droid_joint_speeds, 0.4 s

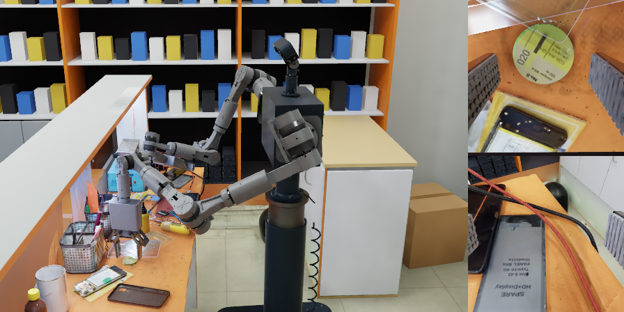R joints -60 103 91 -86 -61 144 95, 372 -445 85, -43 -76 -48, -87 50 -1, 81. L joints 23 89 -51 -63 -53 101 51, 565 201 29, 0 0 -100, -95 30 0, 65. Torso joints 77. Base. Camera 370 1739 929, -9 -93 -34, -100 10 0

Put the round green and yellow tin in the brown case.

[0.00, 0.00, 0.00, 0.00, 0.00, 0.00, 0.00, 0.00, -0.01, 0.02, 0.02, 0.07, 0.00, -0.02, 0.05, 0.22, 0.000, 0.000, 0.000, 0.000]
